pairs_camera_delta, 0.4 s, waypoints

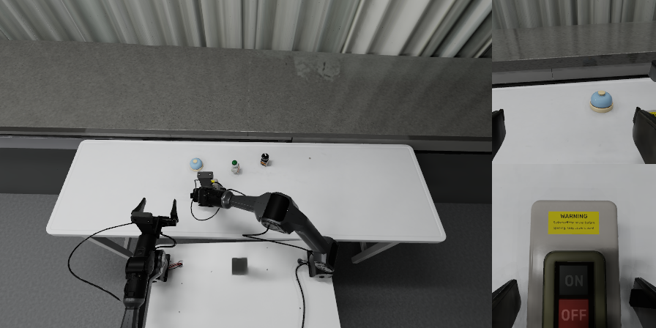R -143 123 1081, -1 4 100, 100 -2 1, 77. L -304 136 912, 3 -78 63, 100 7 4, 100. Camera 1029, 0 -51 -86

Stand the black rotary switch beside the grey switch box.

R: position x=+14 y=-35 z=-79 rotation rx=+2.6 ry=-3.5 rz=-2.6 grip=+1
